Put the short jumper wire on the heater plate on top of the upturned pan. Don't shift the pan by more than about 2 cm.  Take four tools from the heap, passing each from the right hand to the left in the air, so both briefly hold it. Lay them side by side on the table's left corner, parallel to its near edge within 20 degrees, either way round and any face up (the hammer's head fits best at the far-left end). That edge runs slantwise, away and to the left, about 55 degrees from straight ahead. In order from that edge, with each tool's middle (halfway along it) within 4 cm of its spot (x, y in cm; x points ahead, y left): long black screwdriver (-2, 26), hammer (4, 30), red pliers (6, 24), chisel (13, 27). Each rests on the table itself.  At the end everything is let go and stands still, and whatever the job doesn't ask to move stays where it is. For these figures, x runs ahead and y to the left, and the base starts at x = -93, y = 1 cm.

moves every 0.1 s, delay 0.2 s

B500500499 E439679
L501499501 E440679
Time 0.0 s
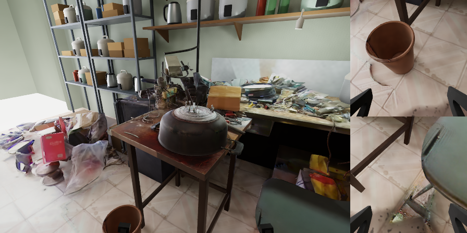C523 R588699364508563577599487501090e580665213 L446698366493563578599514497089e452665215 E497531

L501499501 E468636
L501499501 E499563
L501498501 E500514
L501498501
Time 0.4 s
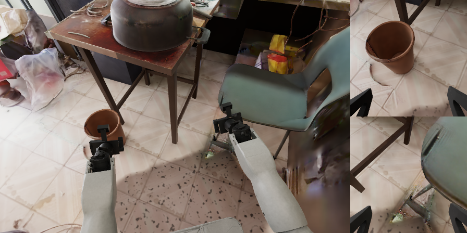C557 R556689368491563577597487522090e581654220 L417687339477563574597514519089e457654193 E488556

L501499501
R500499498 L501496499500498499500
R501497497 L501494497499497498500
R501494494 L502488495498493497500
R502492491 L502483493498490495500
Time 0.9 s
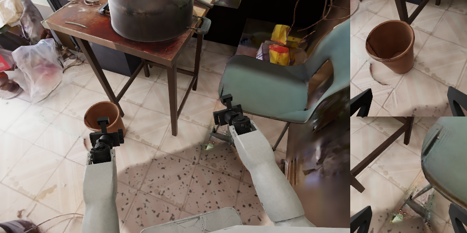C559 R556687368491563577597487522090e582653219 L417686338476564573597513520089e459654193 E488558

R503490488 L504477491497487493500
R504488486 L507475489496485492500
R504486486 L506472489496485492500
R505486486 L507470492497485491500e454489493
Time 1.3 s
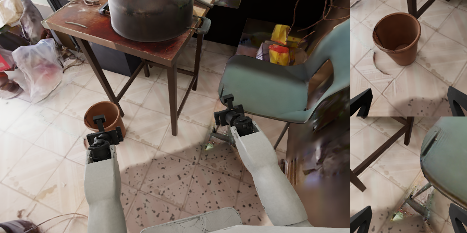C559 R557683364491563577597487522090e582653216 L417680333469570564593509536089e466653195 E488558

R505481488 L506469491496488492500e421490487
R504477490 L496466486494488495500e413494489
R503476493 L492462484493489497500e422493494
R503474496 L496458486494492497500e434492500
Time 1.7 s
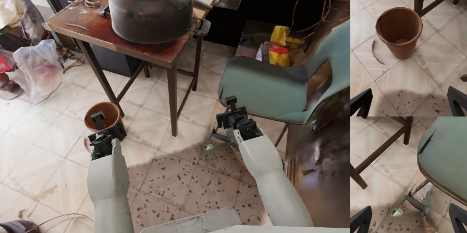C559 R555678365492563577597487522090e580652217 L417673338467573560588500548089e461653203 E488558

R503473497 L502456490495496498500e445492501
R503471499 L501455493497498499500e463483501
R502470499 L496457496e480475500
R503468499 L497461498
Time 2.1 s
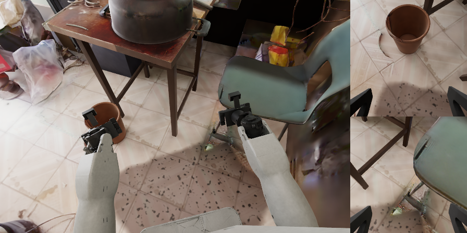C559 R556669364492563577597487522090e581650217 L417662335466577554584499554089e446650202 E488558

R503466499 L501465498
R503466499 L501465498
R502467499 L501465497
R503467498 L501466497
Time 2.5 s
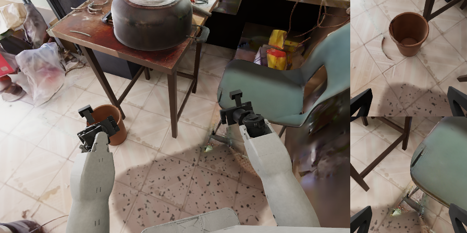C558 R563664364491563577597487522090e589648217 L423655335465576555584500554089e450647202 E488558

R503466498 L501465497
R503466498 L500466498500500501500
R502477499 L500476498498500500500
R502478499 L500476497
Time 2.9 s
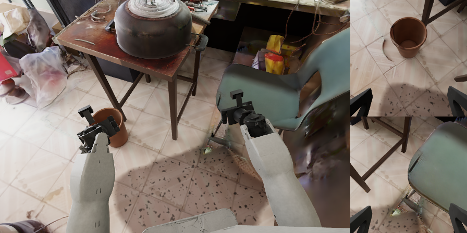C558 R564663368491563577597487522090e590648221 L423655337465576555584499555089e450647205 E488558

R503474498e507467499 L500472497
R503469498e508467499 L500468497
R504466499 L500467497
R502466499 L501466498
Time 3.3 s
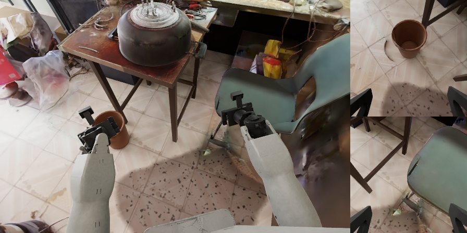C558 R562664364490563577597487523090e589647217 L421656332464576554583500555089e449646200 E488558

R502467498 L501465498
R503467498 L501465497
R502466498 L501465497
R503466498 L501466497
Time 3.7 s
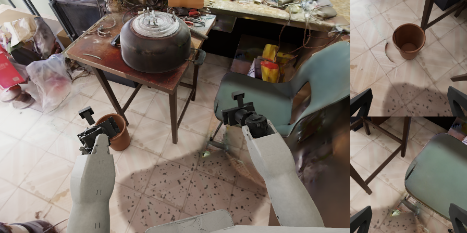C558 R558666359491563577597487521090e584650212 L416658330465576555584500554089e442649197 E488558

R503466498 L501466497
R505465499 L501466497
R506465499 L500466497500500501500
R504476499 L500476498498499500500
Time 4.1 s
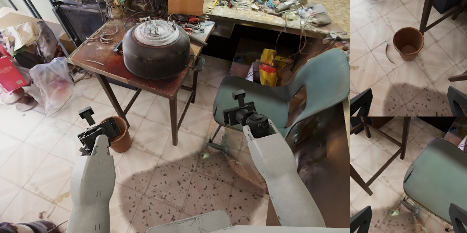C558 R561663364491563577597487522090e588647218 L419655333465576555584499554089e446647200 E488558

R505475499e510466499 L501476498
R506471498e511466499 L500473498
R509464499 L501468498
R509461499 L500466497
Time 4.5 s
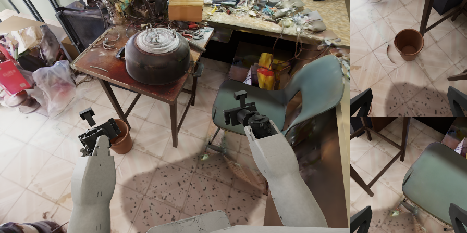C558 R563666358490563577597488522090e590649212 L420659327465577554584500554089e447649195 E488558

R509461499 L501465497
R508462499 L500465497
R508463499 L500466497
R508462499 L500466497
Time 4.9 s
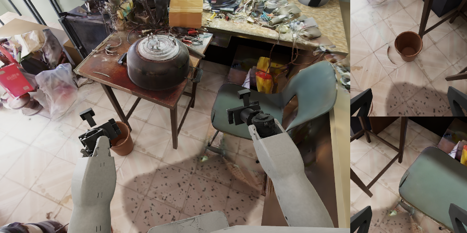C558 R569662364491563577597487522090e595647218 L423656333465576555584499554089e449647200 E488558

R508462498 L500465497
R508462498e513465501 L499465497
R508463498e515465501 L499465497
R510462499 L499466497500500501500
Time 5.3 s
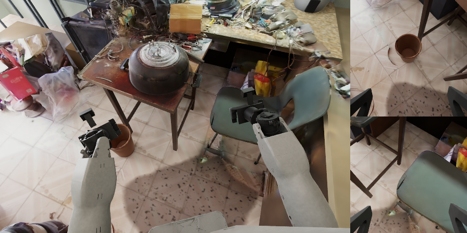C558 R568663361490563577597488523090e596650215 L421660328465576555584499555089e448651195 E488558

R506474499 L499476498498499501500
R505475499 L500475498
R507471499 L500472498
R508465498 L501468497
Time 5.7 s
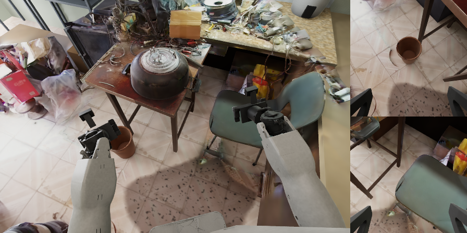C558 R572656360491563577597487522090e599643214 L421654327464576554584500554089e448645195 E488558

R509462499e514464502 L501466497
R508461499e516464502 L501466497
R510461499 L501466498
R508462499 L501465497
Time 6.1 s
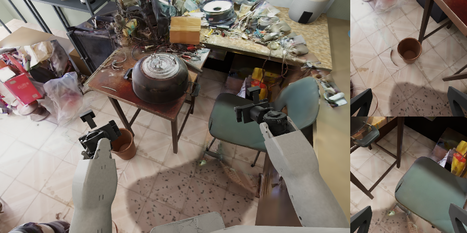C558 R577659364490563577597488522090e604647218 L423659331465576554584500555089e451650198 E488558

R508463499 L501465497
R508466499 L500465497
R508469499e514463500 L500466497
R507474499e516463500 L500465498
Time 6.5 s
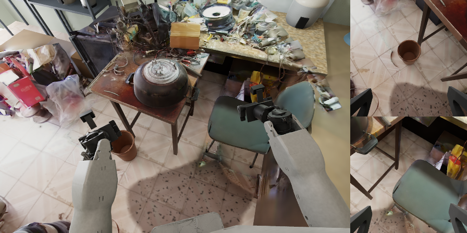C558 R576655363490563577596487523090e606644217 L421656327464576554583500555089e449648195 E488558

R508476501 L500466498500500500500
R504485500 L499476498498500500500
R503489499 L499479497
R503490498 L500480497
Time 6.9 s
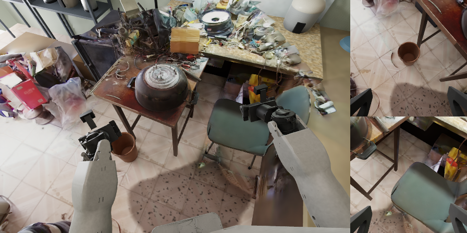C558 R578656361491563578597487521090e606642214 L419655327465576555584500554089e445647194 E488558

R503490499e511477500 L500483498
R502491500e513485502 L500487498
R502495500 L499493498
R502498500 L500496499
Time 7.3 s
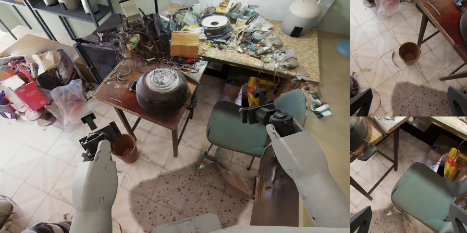C558 R579661367490563577597488522090e609642221 L421657333465576554584500554089e447648200 E488558

L500498499
L500498499
L500498499
L500498499
L499498499
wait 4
L500499500500500500500 B505498502
B509496505
B514494507
B517493508
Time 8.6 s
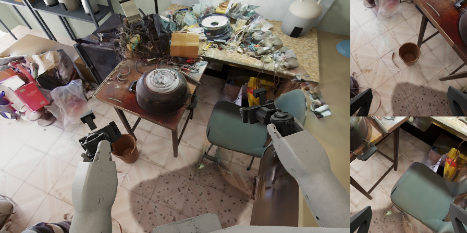C558 R580665360491563577597487522090e611645215 L421660326465576554584500554089e447652194 E488558

B518492508
B519492508
B519492508
B519492508
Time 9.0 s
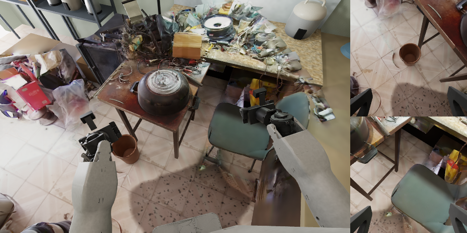C558 R577666364490563577596487524090e611646219 L418661327464576554583500555089e447652195 E488558

B519491509
B518491509
B518491509
B518492508
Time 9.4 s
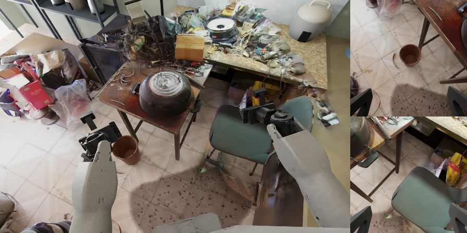C559 R584660364490563577596487523090e618640219 L425656327464576554583500555089e454647195 E488558

B518492508
B519492508
B519492508
B519492508
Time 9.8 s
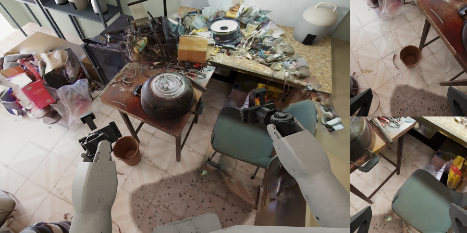C558 R581663364491563577597487522090e613643218 L422659328464576554584500555089e449650196 E488558

B518491508
B518491508
B518491508
B518492508
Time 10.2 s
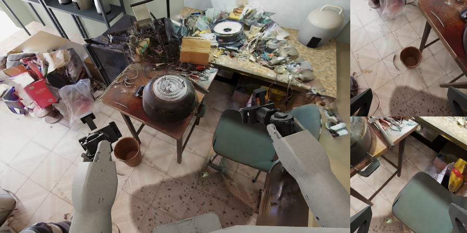C559 R580663363490563577596487524090e614643218 L422659326464576554583500555089e450650194 E488558

B519492509
B519492509
B519492509
B518491508
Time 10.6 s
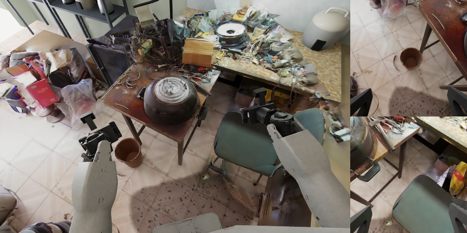C558 R582666365490563577596487523090e616646220 L423661329464576554583500555089e451652197 E488558

B518491508
B518491508
B518492508
B519492508
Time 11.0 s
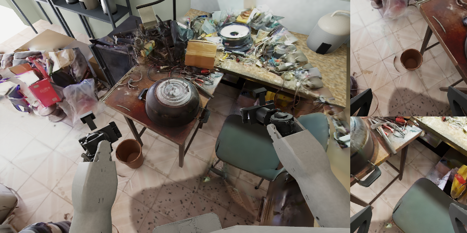C559 R579663364491563577597487523090e611643219 L420658329464576554584500555089e447650197 E488558

B519492508
B519492508
B518491509
B518491508
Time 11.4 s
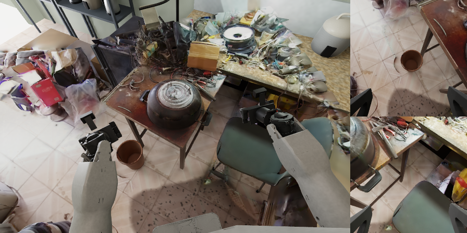C558 R580661366490563577596487523090e613641220 L421657329464576554583500555089e449648197 E488558

B518491508
B518492508
B518492508
B518492508
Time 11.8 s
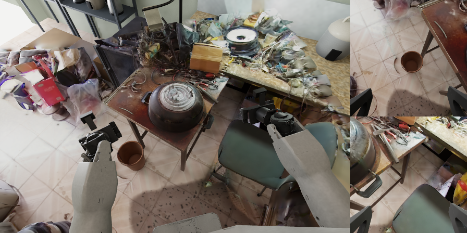C558 R583662364490563577597487523090e616642219 L424657328464576554584500555089e451649196 E488558

B518492509
B519491509
B519491509
B519491508
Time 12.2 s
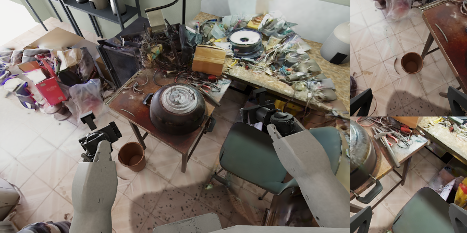C559 R580669361490563577596487524090e615649216 L422664324464576554583500556089e451656192 E488558

B519491508
B518492508
B518492508
B518492508
